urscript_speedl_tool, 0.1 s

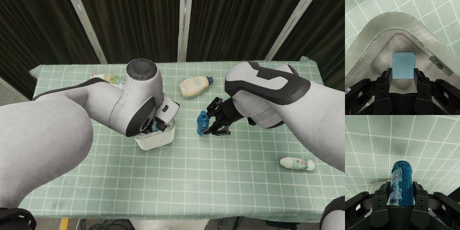R 113 773 288, -61 78 -13, 11 -8 -99, 38. L -72 774 293, 0 100 -2, -53 -2 -85, 38. Camera 874, 0 92 39, 100 1 0

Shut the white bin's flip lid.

speedl(in_tool([0.000, 0.000, 0.000, 0.02, 0.02, 0.04]), a=5) # right
rq_move(255) # right
speedl(in_tool([-0.004, -0.002, -0.260, 0.00, 0.00, 0.00]), a=5) # left
rq_move(255) # left
